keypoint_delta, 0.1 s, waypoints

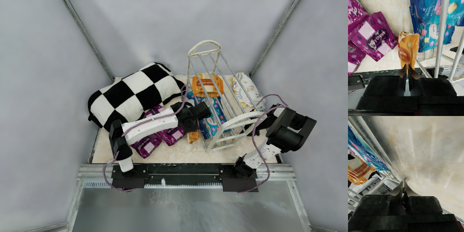R 377 805 323, -59 80 12, 75 60 -29, 5. L 70 682 307, 17 90 40, 98 -20 4, 4. Camera 856, -3 87 49, 100 4 0

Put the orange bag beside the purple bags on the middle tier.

R501500500502503499496497502 L493482497502499501511498501
